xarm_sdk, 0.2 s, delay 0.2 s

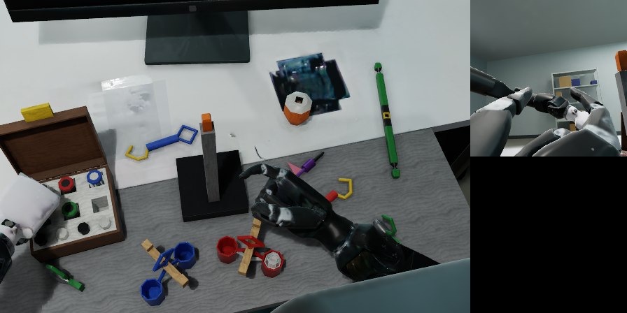R 384 -2 239, -9 81 59, 98 16 -8, 42, tips 3 84 174, 5 148 186, -7 91 119, -27 92 121, -46 95 119. L 491 341 55, 17 19 -97, 75 -66 1, 25, tips 14 103 164, 16 153 170, 22 103 108, 41 105 108, 58 110 104. Camera 107 80 868, 47 -10 -88, -20 -98 0
right.set_servo_cartesian([384.4, -1.8, 239.1, -7.7, -53.7, -74.4])
right.set_gripper_position(375)
right.move_thumb(3.0, 83.8, 173.9)
right.move_index(4.5, 148.1, 186.1)
right.move_middle(-7.4, 90.9, 119.2)
right.move_ring(-27.5, 92.1, 121.2)
right.move_little(-45.8, 95.0, 119.3)
left.set_servo_cartesian([491.2, 341.4, 55.0, 179.7, -14.9, 48.8])
left.set_gripper_position(223)
left.move_thumb(13.7, 103.2, 163.8)
left.move_index(16.0, 153.4, 170.0)
left.move_middle(21.7, 102.7, 107.9)
left.move_ring(41.2, 105.1, 108.2)
left.move_little(57.9, 109.7, 104.5)

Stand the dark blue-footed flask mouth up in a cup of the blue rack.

right.set_servo_cartesian([393.4, 26.1, 303.4, -8.5, -34.7, -73.3])
right.set_gripper_position(364)
right.move_thumb(3.0, 84.4, 173.8)
right.move_index(4.5, 147.9, 186.1)
left.set_servo_cartesian([491.7, 342.1, 80.7, 179.7, -15.1, 48.5])
left.set_gripper_position(128)
